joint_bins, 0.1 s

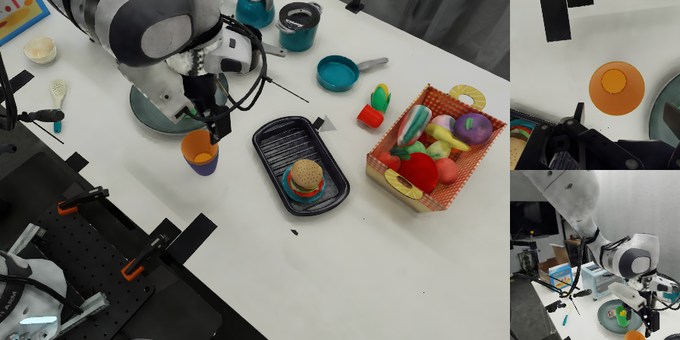R joints -3 1 -2 -144 -1 138 2, 425 -42 143, -15 -1 -99, 11 99 -2, 88. Camera 215 -359 684, 35 29 -89, 64 -77 0

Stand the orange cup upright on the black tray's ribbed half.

128 128 128 128 127 128 129 255
